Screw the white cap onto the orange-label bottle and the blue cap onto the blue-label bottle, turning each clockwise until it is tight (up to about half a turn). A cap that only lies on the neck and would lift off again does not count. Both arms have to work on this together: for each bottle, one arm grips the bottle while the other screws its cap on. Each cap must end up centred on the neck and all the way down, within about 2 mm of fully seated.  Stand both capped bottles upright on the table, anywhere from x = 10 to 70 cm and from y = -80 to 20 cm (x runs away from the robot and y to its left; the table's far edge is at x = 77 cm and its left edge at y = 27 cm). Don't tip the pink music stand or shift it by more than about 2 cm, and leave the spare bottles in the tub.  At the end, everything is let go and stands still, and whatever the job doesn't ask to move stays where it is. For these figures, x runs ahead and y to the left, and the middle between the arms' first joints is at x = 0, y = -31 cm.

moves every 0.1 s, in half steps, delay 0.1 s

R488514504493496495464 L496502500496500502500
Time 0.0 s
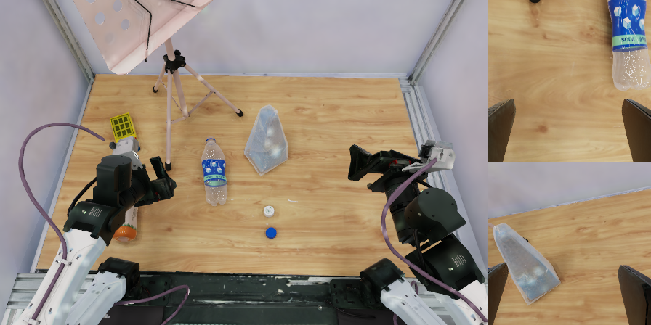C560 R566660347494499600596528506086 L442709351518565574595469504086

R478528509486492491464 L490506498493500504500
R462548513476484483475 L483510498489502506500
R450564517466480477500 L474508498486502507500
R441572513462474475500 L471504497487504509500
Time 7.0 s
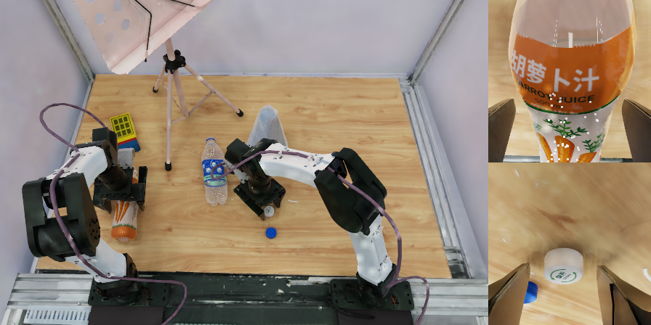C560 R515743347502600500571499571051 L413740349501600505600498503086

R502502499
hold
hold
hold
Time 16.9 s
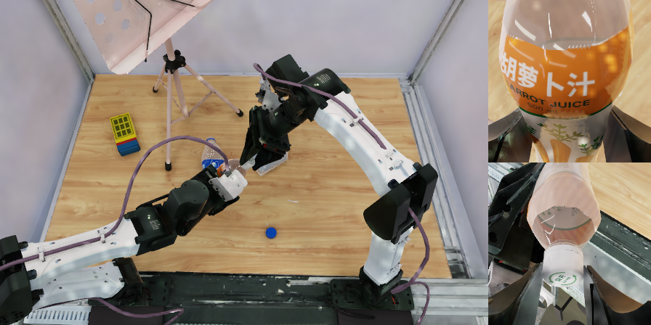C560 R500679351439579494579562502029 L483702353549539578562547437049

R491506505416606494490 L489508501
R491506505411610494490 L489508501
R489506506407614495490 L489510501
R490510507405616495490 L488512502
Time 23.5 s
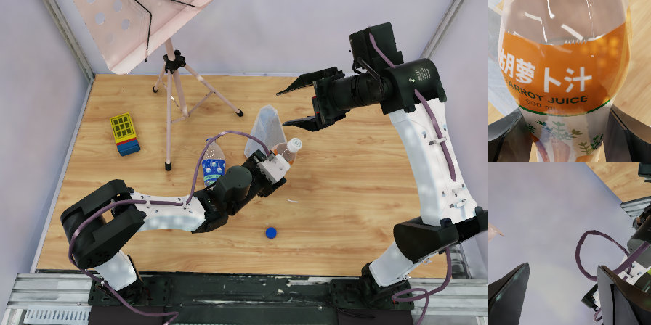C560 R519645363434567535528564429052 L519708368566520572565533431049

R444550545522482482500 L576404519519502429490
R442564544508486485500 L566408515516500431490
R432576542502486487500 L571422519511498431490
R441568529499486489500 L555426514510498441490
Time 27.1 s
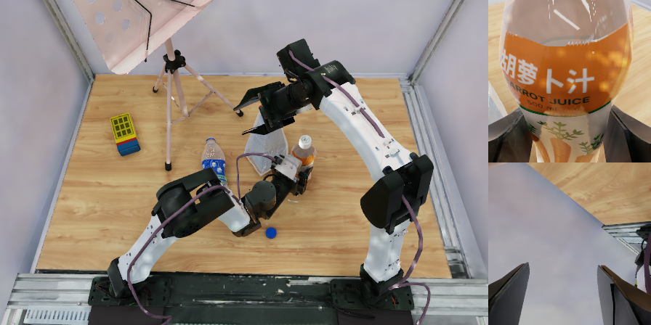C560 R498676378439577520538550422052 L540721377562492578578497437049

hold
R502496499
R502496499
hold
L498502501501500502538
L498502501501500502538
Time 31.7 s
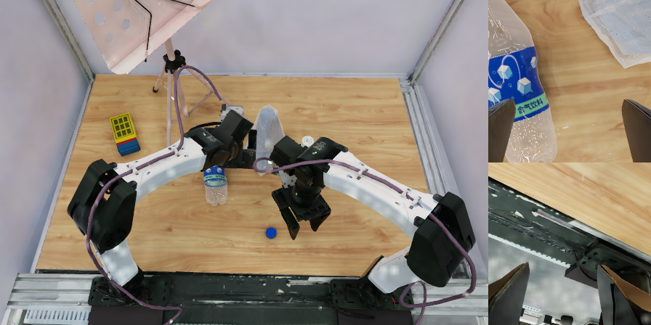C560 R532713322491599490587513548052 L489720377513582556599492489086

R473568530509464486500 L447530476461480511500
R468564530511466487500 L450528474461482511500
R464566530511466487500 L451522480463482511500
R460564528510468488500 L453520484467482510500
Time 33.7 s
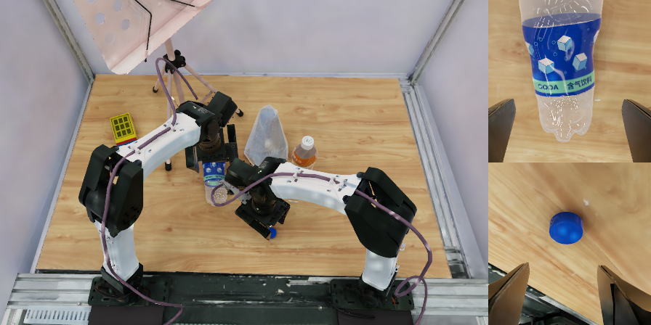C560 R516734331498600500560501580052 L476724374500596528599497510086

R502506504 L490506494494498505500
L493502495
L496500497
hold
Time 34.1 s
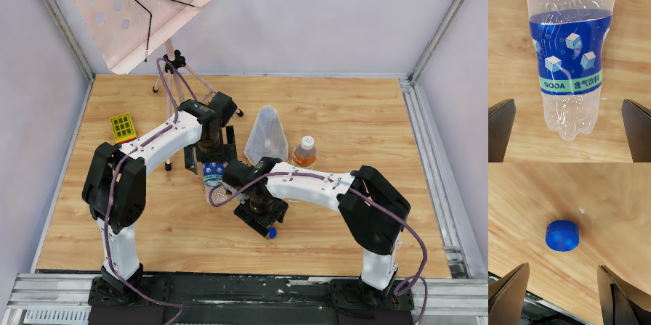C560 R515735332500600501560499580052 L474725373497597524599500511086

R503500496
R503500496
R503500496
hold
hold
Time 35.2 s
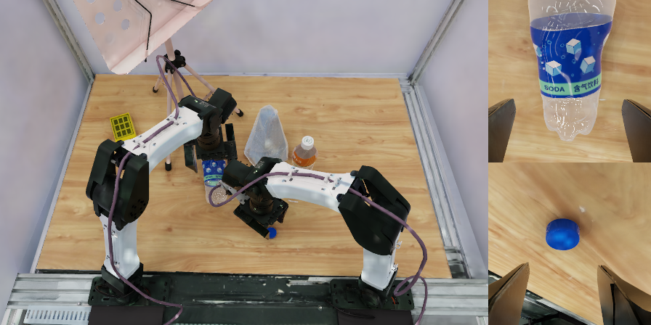C560 R515735331501600501560499580052 L474725376497598519599500514086

R508538494 L503546471452504491500
R508540494 L506548463467506493500
R506538495 L505544461479508495500
R507528496 L507534469486508494500
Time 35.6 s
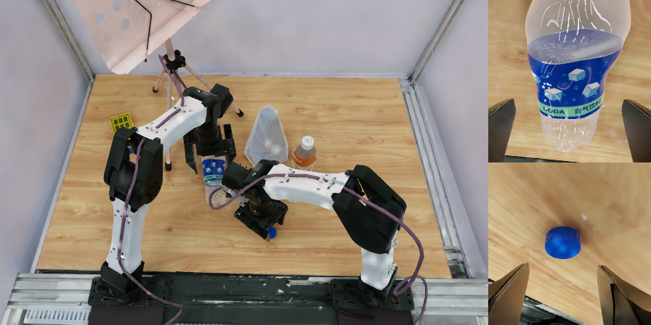C560 R516738331502600500560499580052 L473732376498600502599501517086

R505526497 L509536479490508494500
R506524495 L510538485493508495500
R506524495 L509540486493506495500
R508524494 L510540488493506495500
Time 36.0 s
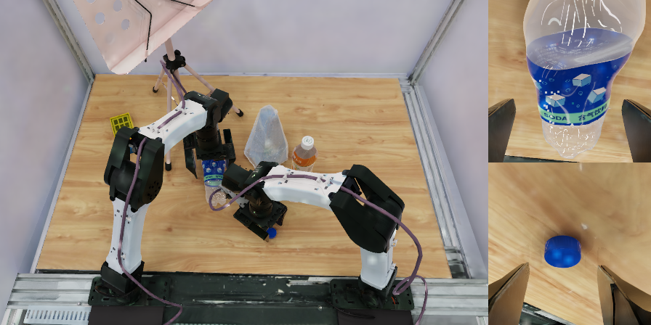C560 R516740331501600500559499580052 L473735375499600500599501516086

R508522494 L509532486493506495500
R508522494 L510530488493506495500
R508522494 L509530486493506495500
R508522494 L509534486493508495500
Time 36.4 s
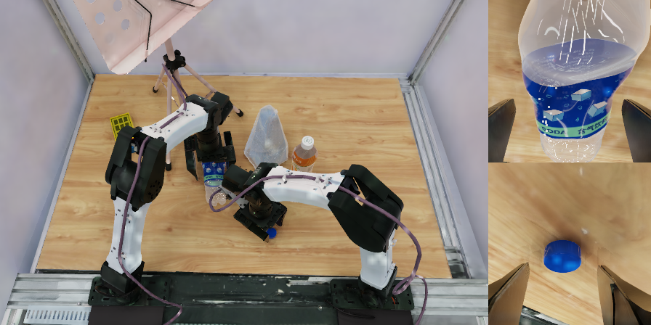C560 R515741331501600500559499580052 L473738375499600500599501516086

R510522493 L508532485493508495500
R510520493 L508526485493506495500
R510518493 L509520486493506495500
R508516494 L508516485493506495500
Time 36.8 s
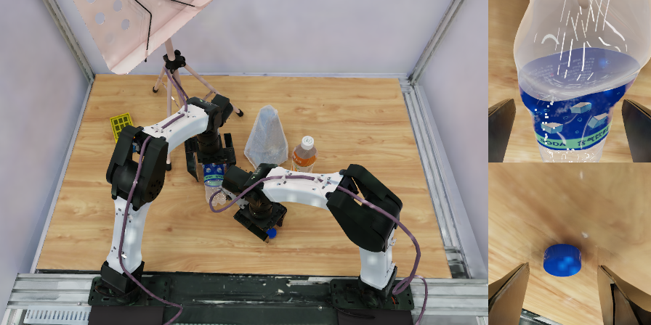C560 R516742331501600500559499580052 L473740375499600500599501516086

R508514494 L508516485491506496500
R508512494 L508516485492506497500
R504508495 L506514486494506497500
L503508489495504498500
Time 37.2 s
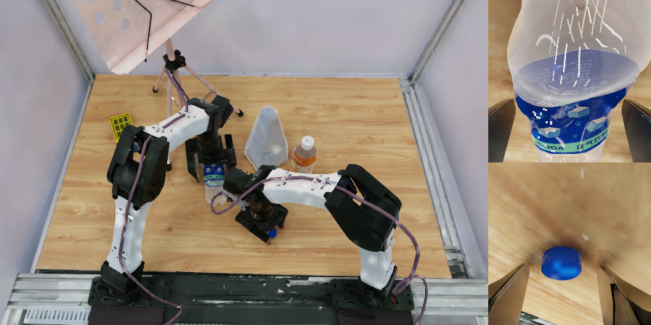C560 R517743331502600500559499581052 L474742374500600498599500515086

L503502494
L504498498
hold
hold
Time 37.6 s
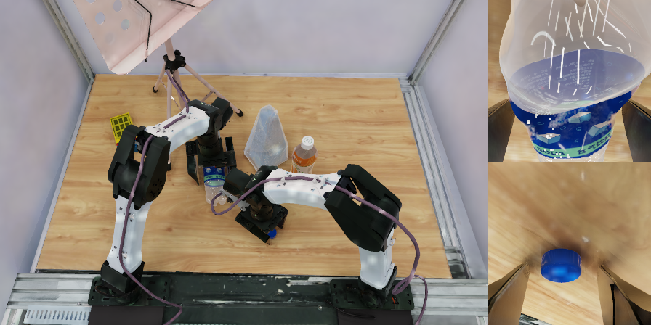C560 R517744331502600500559499581052 L474743373501600496599500514086

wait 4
R502498499500502500460 L499498503500500500460
R502500499500502500460 L499498503500500500460
R500500500500502500460 L501498502500500500460
R500498500500502500472 L501498502500500500460
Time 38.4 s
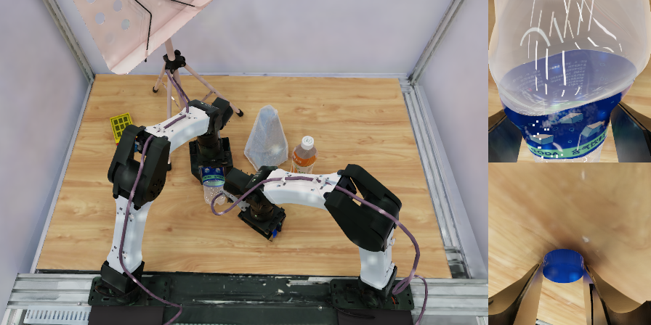C560 R517744331502600500559499581029 L474743373501600496599500514066

R500498500500500500472 L501498502500500500460
R498498501500500500472 L501496502502500499460
R498472501 L500474500504502500490
R497444504501498502490 L502452499504506500490
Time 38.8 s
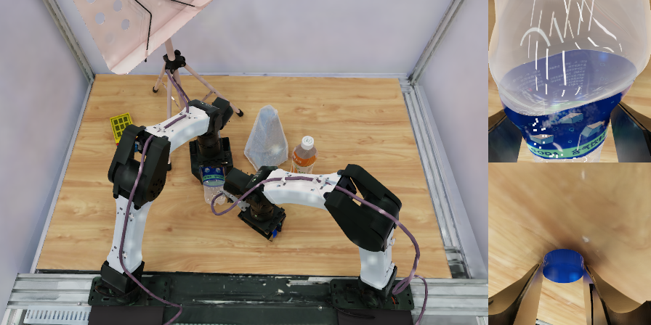C560 R517744331502600500559499581029 L474743373501600496599500514066

R495414507505486504490 L500446500515514499490
R488388515510474511490 L502444499525522496490
R485394519512472514490 L501452497527524495490
R488400520513462516490 L502454499533528494490
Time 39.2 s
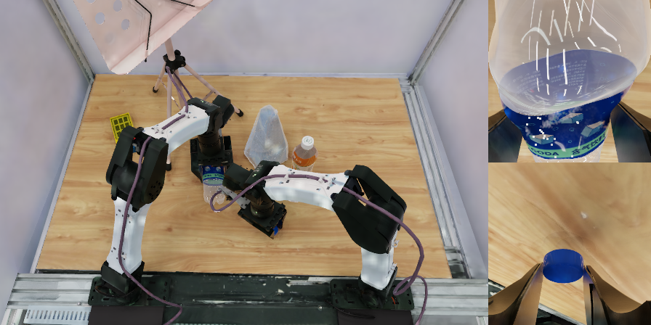C560 R517736331501600500555499584029 L475739372502600499600498508066

R492410520514456513490 L503460510540532495490
R491416523514448513490 L502466508546534494490
R486412525516444514490 L504462512551536494490
R481412528518442518490 L507458517554536492490
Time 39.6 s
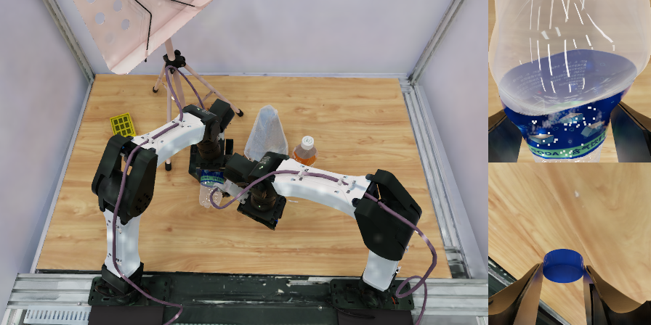C560 R516726333496600504538498592029 L474735369505599510600496493066

R481414528520442517490 L509456525556536491490
R479418529520442517490 L510458524557536493490
R479418529520442517490 L510460524557536493490
R476418531520442517490 L511458521559534492490
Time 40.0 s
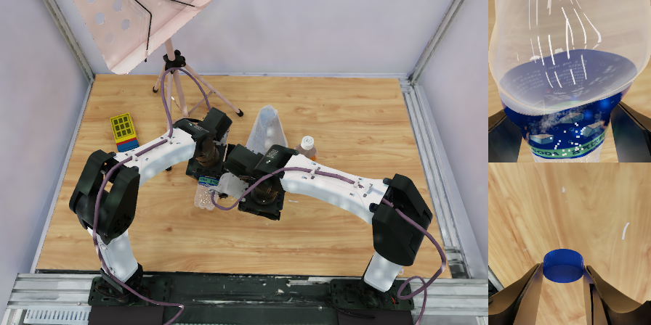C560 R515717337489599508514493599029 L475731368511596527596496474066

R476418531521442518490 L512454523560534489490
R473418530521442518490 L512452523560532489490
R473416530521442518490 L516450526562532488490
R472414533521442518490 L517450523562532488490
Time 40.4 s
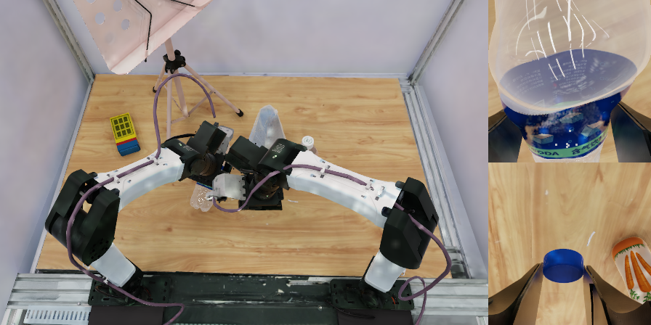C560 R512710340482598511488487598029 L475728366521588543590500457066

R473414534522442520490 L516448521562532488490
R473412534522442520490 L516446521563530487490
R472412533522442520490 L518442522563530487490
R470408534522442520490 L520442521565530486490
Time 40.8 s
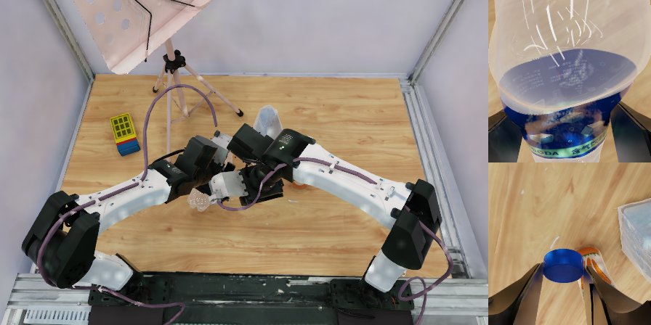C560 R509702344473596512464479591029 L475726365532577556582508443066

R469410532522442520490 L522440520565530486490
R469412532521442518490 L523440517564530484490
R468418530521442518490 L524438515564530484490
R475440522515456515490 L523442517551522485490
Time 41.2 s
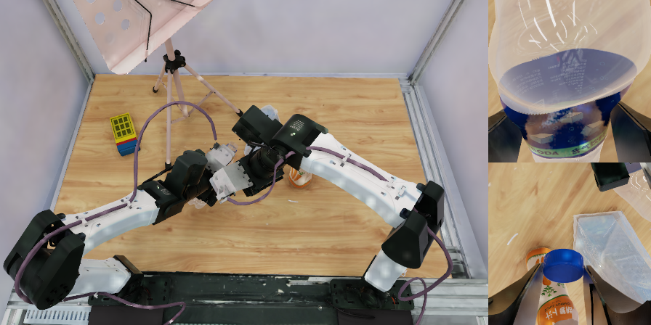C560 R505691349463592512445468577029 L476723364542563566573520434066

R476452519513460511490 L524442515549522486490
R477460517510464511490 L524442512546520485490
R476456519513464511490 L521448505544520486490
R481460515510472511490 L518450504537516485490
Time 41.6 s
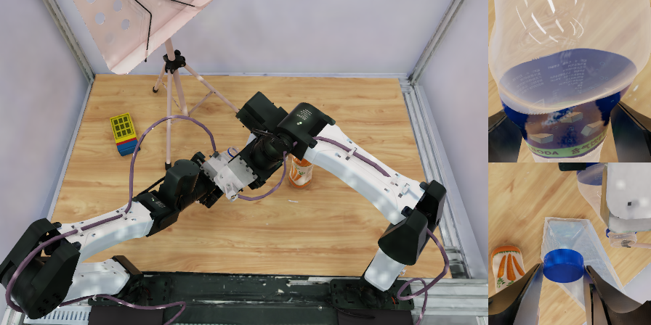C560 R503686352457590510433461564029 L477721364549551570566531432066

R483462511510476511490 L519448506536516486490
R482464509507478510490 L518450504533514485490
R481464512507480510490 L514454502531512486490
R482464514508482511490 L512456501529512487490
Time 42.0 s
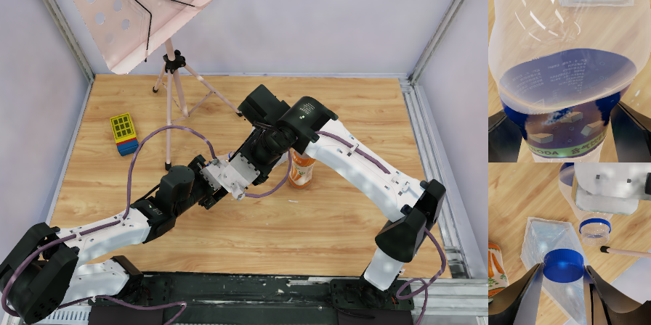C560 R501683354454589508428458554029 L478719364554544572562537431066

R484466513508482511490 L512456501529512487490
R486466512507482510490 L513456500529512487490
R488468511506484511490 L512458501527510486490
R489472508505488509490 L512460501523508488490
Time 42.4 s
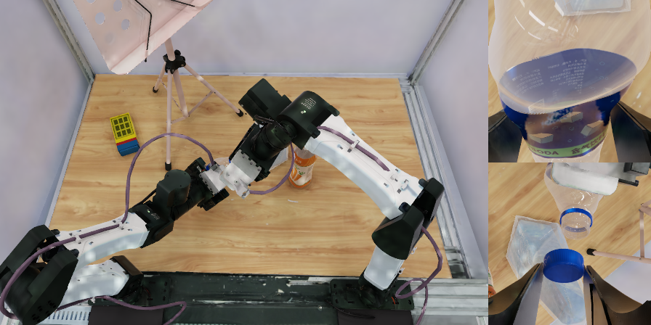C560 R500680356452587507425455548029 L478718363558539572559541430066

R492480502502492508490 L511460503520506487490
R492480502502494508490 L508462503518504486490
R490480503502496508490 L508464503516502487490
R491480505502498508490 L507468501514502488490
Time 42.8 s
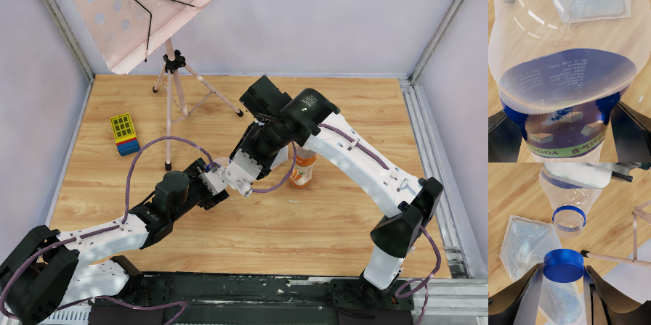C560 R500680356451587506424454545029 L479717364559536572558543431066

R493482504503498505490 L508468503512502489490
R495488503 L506474503511502490490
R498496501 L505482504508502494490
L504490503
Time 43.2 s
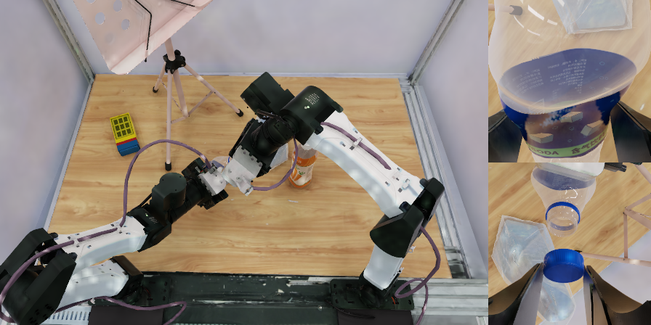C560 R499677356448585506424451544029 L479714364561530573559544432066

L501496502
hold
hold
hold
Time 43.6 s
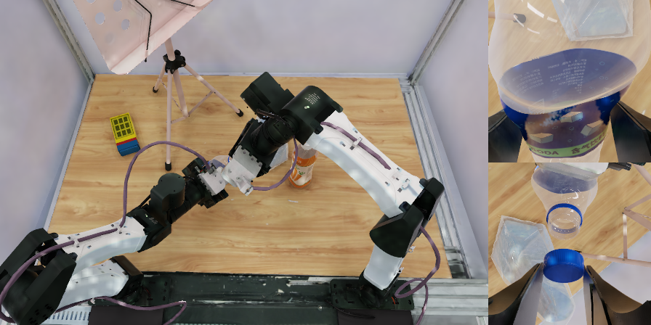C560 R499677356448585506424451543029 L480712364562528573559545433066

hold
L499504498
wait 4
R495508498501502502490
R488516495
R482522491503502501490
R477518490505504504490
R477508491507504505490
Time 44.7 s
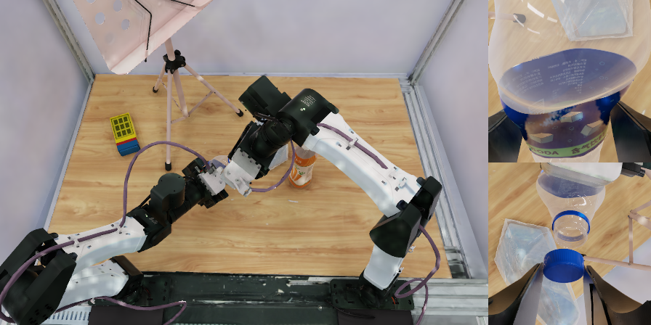C560 R498681356450586505424453544029 L480712364562528573559545433066

R482500496507504505490
R489494501509506504490
R493496504509506504490 L502492504
R492504502506504503490 L502494504
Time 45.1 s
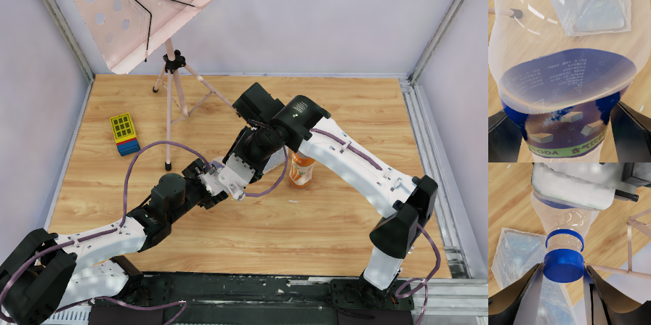C560 R495683355449586505424452544029 L480714363562530573558544432066

R488508504506504503490 L502492504
R486512507506504503490 L502490504
R483514507506506503490 L504490503
R486510507502512504490 L504488503
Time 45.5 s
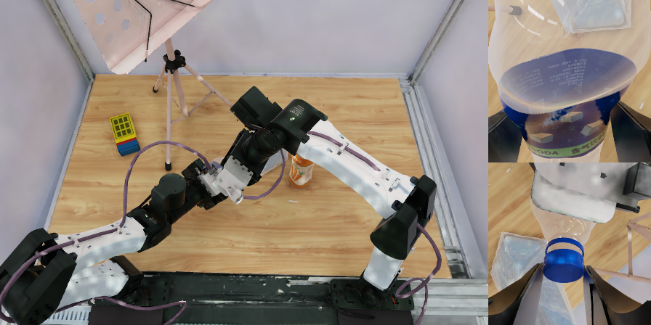C560 R494685355448586505424452544029 L479715363561531573558545432066

R488506506499518503490 L508484503504502495490
R488502504484540504490 L509482504503502494490
R489502506471558506490 L509482504503502494490
R489502506461574507490 L509482504503502494490
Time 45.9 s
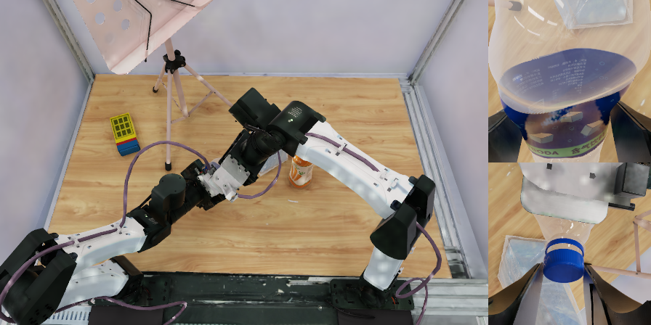C560 R494686355448585506429453553029 L478715363560532573558545432066

R489502506455582508490 L508484503503502494490
R489504506450586508490 L508486503
R489504506448588509490 L508488503
R488508502447590510490 L507490501
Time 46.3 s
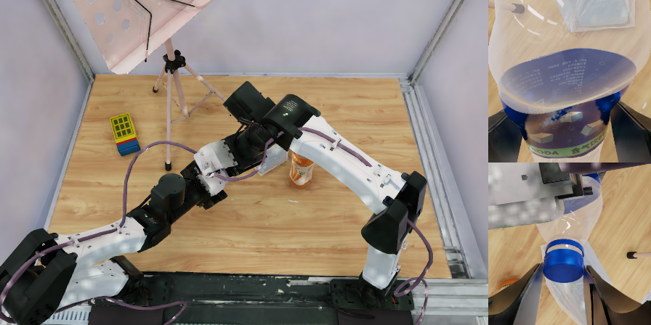C560 R493685355448585508455465582029 L479714364561530574559544433066

R488510502447590510490 L507492501
R488510502447590510490 L507492501
R488510502444590509490 L507492501
R488510502444588509490 L505492502
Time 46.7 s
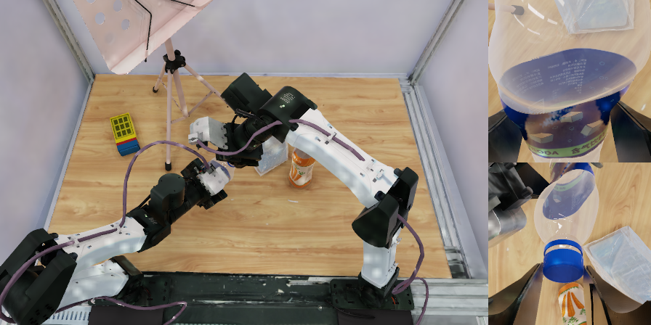C560 R493685355449585509494486599029 L479714364561530573559544433066

R488508504445588511490 L504494503
R488508504445588511490 L503494501
R489506506447588510490 L503494501
R489506506447588510490 L501496502
